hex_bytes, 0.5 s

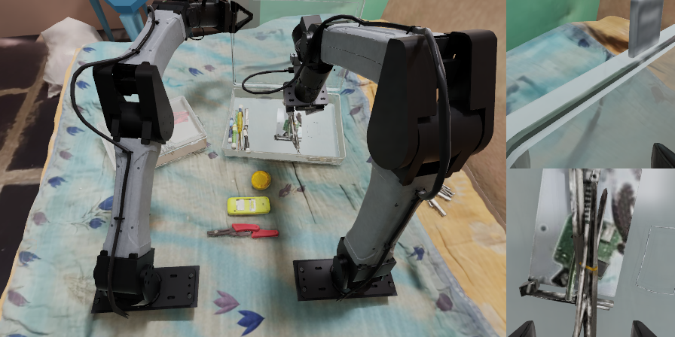R 130 484 453, -2 97 23, 100 0 8, 47. L -28 354 686, 77 27 57, 63 -18 -76, 61. Camera 603, 1 87 49, 100 -1 0

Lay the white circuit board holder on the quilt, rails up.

7C38089C38057FB7EE852800800800800800800620
